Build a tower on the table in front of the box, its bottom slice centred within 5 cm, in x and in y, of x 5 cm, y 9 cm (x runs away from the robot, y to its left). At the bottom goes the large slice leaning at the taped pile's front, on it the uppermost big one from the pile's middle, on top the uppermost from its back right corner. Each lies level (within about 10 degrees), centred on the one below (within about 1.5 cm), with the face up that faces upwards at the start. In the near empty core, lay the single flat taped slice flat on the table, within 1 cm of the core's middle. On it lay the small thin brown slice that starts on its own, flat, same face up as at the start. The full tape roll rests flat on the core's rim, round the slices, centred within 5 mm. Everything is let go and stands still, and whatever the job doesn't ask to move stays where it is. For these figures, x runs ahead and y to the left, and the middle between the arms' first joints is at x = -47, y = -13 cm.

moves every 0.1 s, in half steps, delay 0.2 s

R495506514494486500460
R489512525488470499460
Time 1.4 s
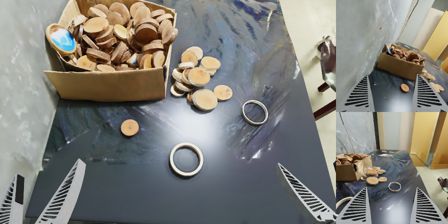C564 R574606272493539592600500508119e569566115 L449604269496536593593468517119e471563107

R484504537486464499478
R482504543484466497500
R479502549484468493500
R483504551482468491500
R485506553481468487500e637546680
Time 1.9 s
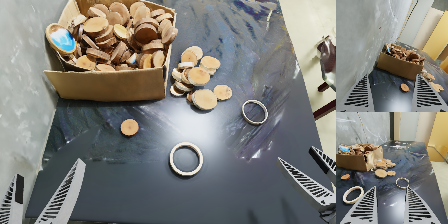C564 R571611278470553579594502535076e588585137 L449604269496536593593468517119e471563107

R489508555481470483500e631512679
R497510560481474477500
R491510560481476477500
R499516564478476471500e641376674
R506516572478478465500e610362686
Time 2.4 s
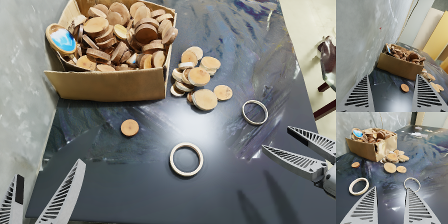C564 R565615289458570558582501557076e617587178 L449604269496536593593468517119e471563107

R515506587482482463500e564366688
R521488599490486463500
R508484605492486466500e495382674
R504486612488484463500e472370681
R509476599494490472500e476386641
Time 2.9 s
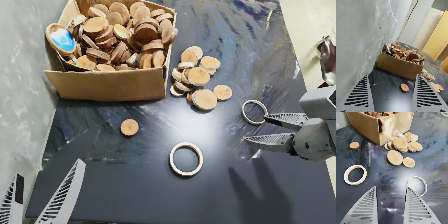C564 R561624298468588535570497572076e632564214 L449604269496536593593468517119e471563107

R510476609494486470500e458380644
R504478620492482468500e434382647
R500472612495482472500e433398625
R492470616497476476500e430404606
R478470615499472486500e427418586
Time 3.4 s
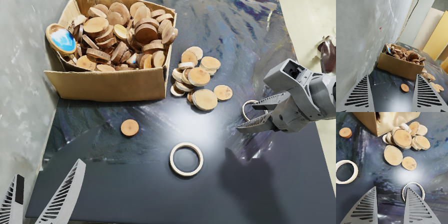C564 R560630311483596520560494580076e624549238 L449604269496536593593468517119e471563107

R469476584500478494500
R470490571498474500500
R473508565494468504500
R479498551498478502500
R480500543500478506500
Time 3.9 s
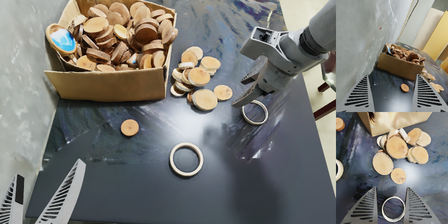C564 R557630330485598511539496592076e610537254 L449604269496536593593468517119e471563107

R484510539495474510500
R490510534496480508500
R491520514498490504500
R496528502
R502528496
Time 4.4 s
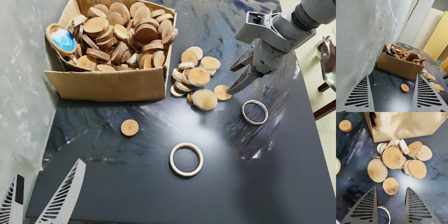C564 R554631339477597506524499597076e602537258 L449604269496536593593468517119e471563107

R502524498
R502520500
R502516500
R502514500
R502516500
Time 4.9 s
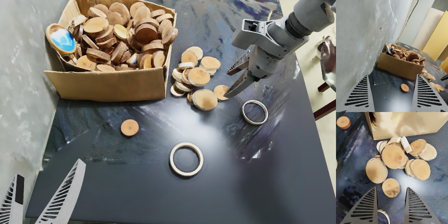C564 R554636339477597506523500597076e600540258 L449604269496536593593468517119e471563107

R502516500
R502512500
R502508500
R502504502
hold
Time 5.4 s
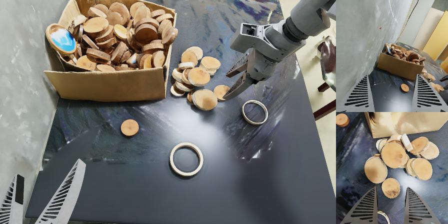C564 R554638338477597506523500597076e600541258 L449604269496536593593468517119e471563107

hold
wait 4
R500506498500500500494
R498510498500498500494
R498512498
R498512498
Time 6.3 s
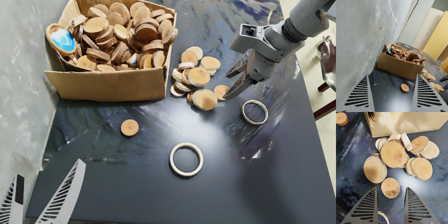C564 R554639339477597506523500597070e599542258 L449604269496536593593468517119e471563107

R498510498
R498510500500498500500
R498510500
R498512498500498502500
R500510496
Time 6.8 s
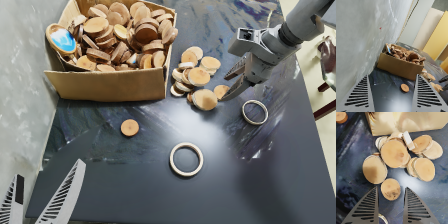C564 R553642339477597506521499598070e599543258 L449604269496536593593468517119e471563107

R500510498
R500510500
R498508500500498500500
R496506500
R498508498
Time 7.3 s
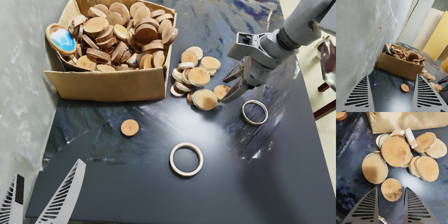C564 R553644338477597505520499598070e599545258 L449604269496536593593468517119e471563107

R500506498
hold
hold
hold
R500500498500500502495
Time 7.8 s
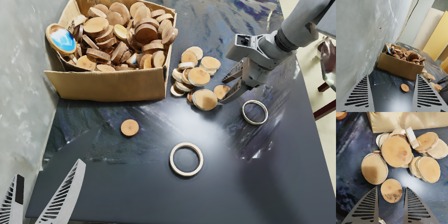C564 R553645338477597505520500598070e598545258 L449604269496536593593468517119e471563107

R500500498500500502495
R500500500500500500490
R496498500502500500490
R498498500502500500490
R500498500500500500490
R500498502500500500490
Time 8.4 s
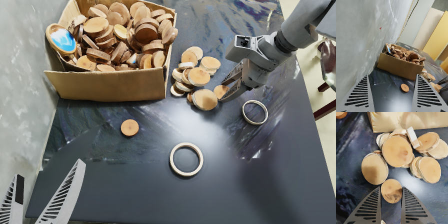C564 R553646338476597506519499598054e599545258 L449604269496536593593468517119e471563107

R498498502500500500495
R498498500500500500495
R502484500500500500495
R504470500500500500505
R506458500
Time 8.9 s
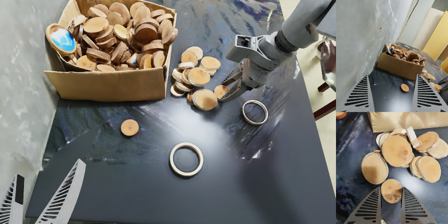C564 R553645338476597505520499598054e599544258 L449604269496536593593468517119e471563107

R508452500
R506470500
R504490500
hold
hold
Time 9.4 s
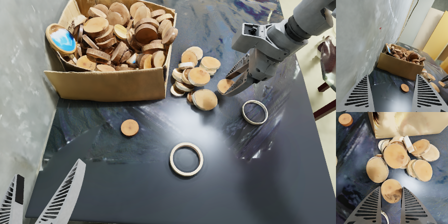C564 R554637338476597506520499598054e603540257 L449604269496536593593468517119e471563107

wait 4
R521498485500510500500
R542496470500520502500
R554494467502528502500
R556492471502532500500
R554494469502534500500
R552496469502534500500
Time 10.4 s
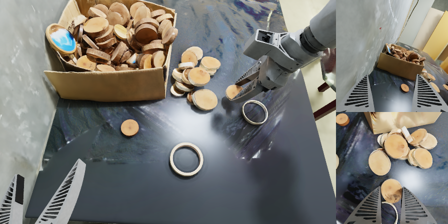C564 R562636331477597510537499593054e613539251 L449604269496536593593468517119e471563107

R554508465500530498500
R548512468500524498500
R539512474500520500500
R525508483500512500500
R517514491
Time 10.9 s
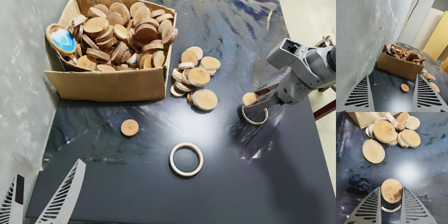C564 R572636324480597516558498581054e623540243 L449604269496536593593468517119e471563107

R508518496500502500500
R506520498
R506516498500502500500
R506514500
R506512500
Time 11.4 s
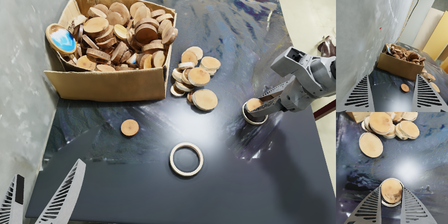C564 R575640322481597516560499580054e625542241 L449604269496536593593468517119e471563107

R506512500502502500500
R506512500
R502512498500502502500
R500506502
R500502504
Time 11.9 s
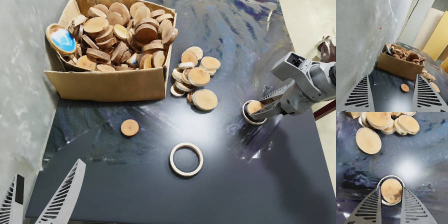C564 R576643321481597516561499579054e626543240 L449604269496536593593468517119e471563107

R500500504
R500500504
R500498506
R498498506
hold
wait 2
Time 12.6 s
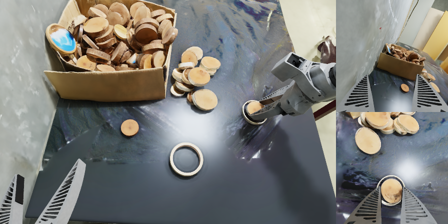C564 R576643321480597517562499579054e626543239 L449604269496536593593468517119e471563107

hold
R500500500500500498514
R500500500500500498514
R500500498500500500509
hold
hold
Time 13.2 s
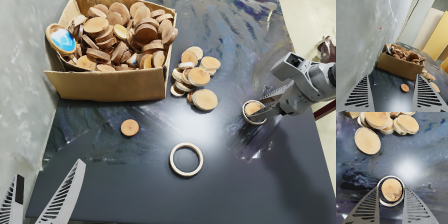C564 R576643321481597517562498579066e626543240 L449604269496536593593468517119e471563107

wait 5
R494472496
R486444493
R464450494500502498500
R444470493
R433484486498502498500
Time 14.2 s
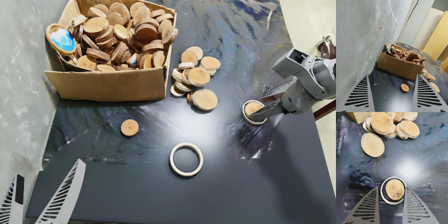C564 R572636320481597517563499578066e625542241 L449604269496536593593468517119e471563107

R431496482
R429504482498502498500
R427508482
R457510486e481486519
R457508488496502498500e479480521
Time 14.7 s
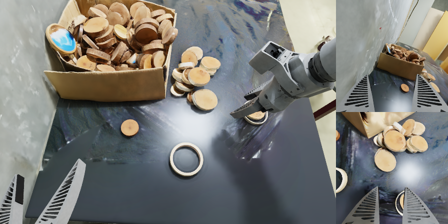C564 R554633318482597518565498576066e618543247 L449604269496536593593468517119e471563107

R441484509
R426490500502502500500
R456500494
R456506492498502498500e473482521
R440504491498504498500e462476528
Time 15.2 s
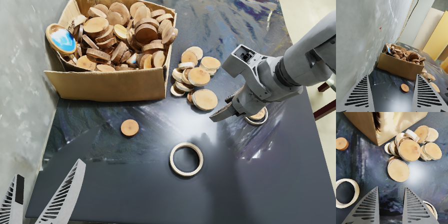C564 R541634315483597516566499575066e610542253 L449604269496536593593468517119e471563107

R426488506502504498500
R454492506
R456498498500502498500
R442500493e459484520
R428500492500504498500e449482523
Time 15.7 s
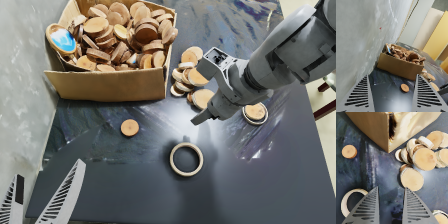C564 R528634312485598515569500573066e601540258 L449604269496536593593468517119e471563107

R454492504
R454496502
R442502495500504498500
R428500490
R454500496500502498500
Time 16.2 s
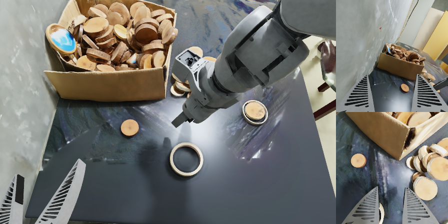C564 R513634310486598515571500570066e591538261 L449604269496536593593468517119e471563107

R454500496
R442502495500504498500
R428500492e431488508
R456502496500502498500e454484506
R452498499
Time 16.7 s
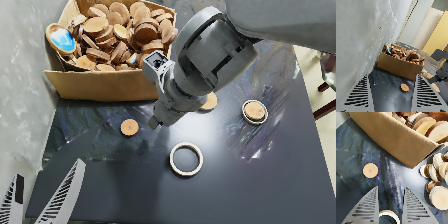C564 R498635307487598514573500568066e579538263 L449604269496536593593468517119e471563107

R444500499500502498500
R442504493
R454506494
R468516494500502498500
R478520495
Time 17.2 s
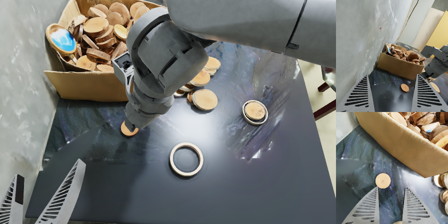C564 R485634306488598514574500567066e566538263 L449604269496536593593468517119e471563107

R484520497
R488516499e480496497
R490514499e484494497
R488504505
R492506504
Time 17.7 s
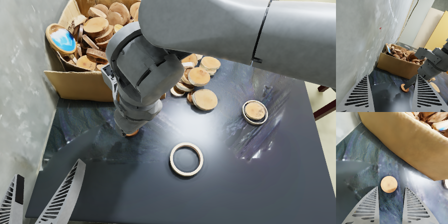C564 R481639305489598514574499567066e560539262 L449604269496536593593468517119e471563107

R494508504
R494510502
R496510502
R500508502
R504504502
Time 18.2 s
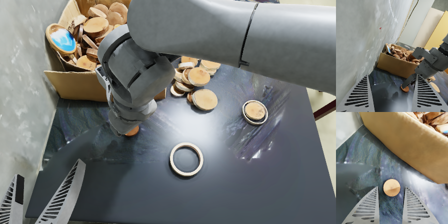C564 R478640305488598514575500567066e558539262 L449604269496536593593468517119e471563107

R504504502
R504504502
hold
hold
hold
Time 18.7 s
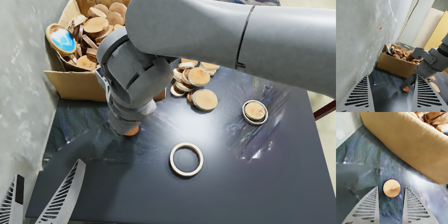C564 R478640305489598514575499567066e557540261 L449604269496536593593468517119e471563107

R500504500
R500508500
R500512500
R500510500
R498510500
R498510502
R498510502
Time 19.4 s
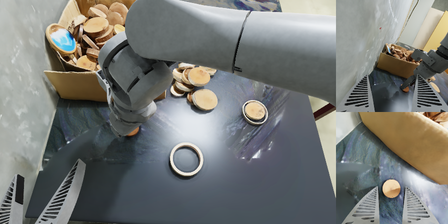C564 R478643305489598514574499567066e556541261 L449604269496536593593468517119e471563107

R498508502
R496510502
R498508502
R498506500
R498504502
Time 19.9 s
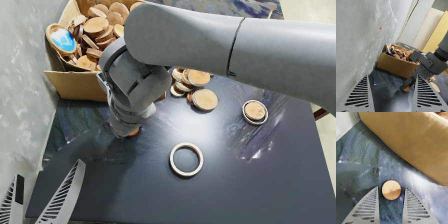C564 R478645306489598514574499567066e555542260 L449604269496536593593468517119e471563107

hold
hold
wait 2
R500500500498500500495
R500500500498500500495
R500500500500500500490
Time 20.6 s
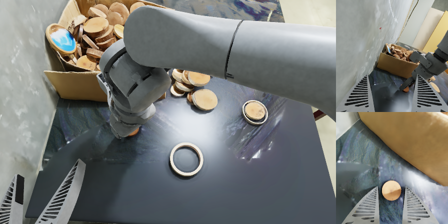C564 R478645306488598514575499567064e555542260 L449604269496536593593468517119e471563107

R500500498500500500490
R502500500500500500490
R500500500500500500490
R500500500500500500490
R498500500500500500490
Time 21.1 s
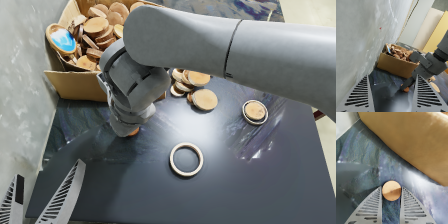C564 R478645306489598514574499567048e555542260 L449604269496536593593468517119e471563107

R500500500500500500495
R500500500500500500495
R500486498500500500495
R500470496500500500505
R502454500
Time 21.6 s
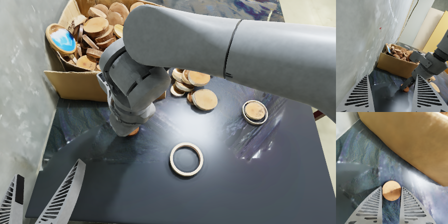C564 R478645305489598513574499567048e555542260 L449604269496536593593468517119e471563107

R502446502
R502464504
R500484506
R498494504
R498494502
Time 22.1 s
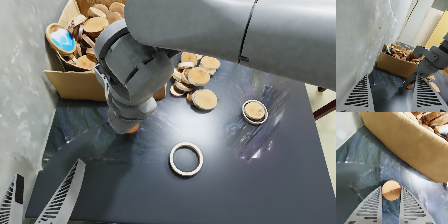C564 R479638305489598514575499567048e557538262 L449604269496536593593468517119e471563107

R498494502
R498494502
R498494504
hold
hold
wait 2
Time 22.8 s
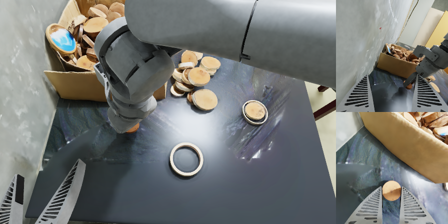C564 R478637305489598514575499567048e560538262 L449604269496536593593468517119e471563107

R528500503
R558498509
R575498516500504500500
R579498520
R573500518
R573500516502504500500
R577502514
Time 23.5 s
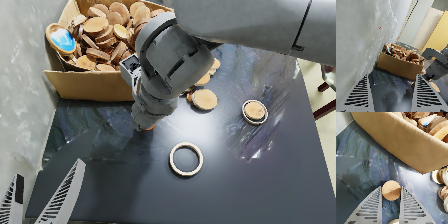C564 R494636307489598513575500566048e573536264 L449604269496536593593468517119e471563107

R579502516
R577502514500504498500
R579502512
R577502512500504500500
R579502512
